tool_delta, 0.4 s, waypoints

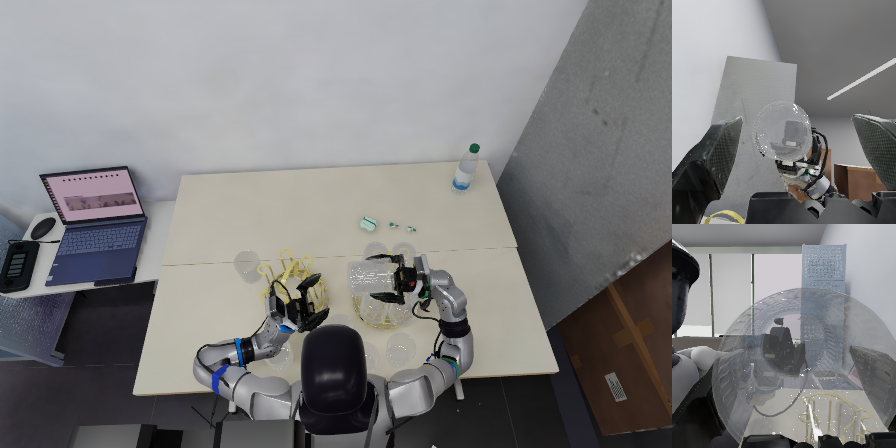R 59 771 366, -92 -37 -9, -8 -5 100, 77. L -53 780 333, 64 -73 22, 23 -10 -97, 81. Camera 1128, -2 83 55, 100 3 0

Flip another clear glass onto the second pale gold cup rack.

R509485474492522500482 L453508497501489478501
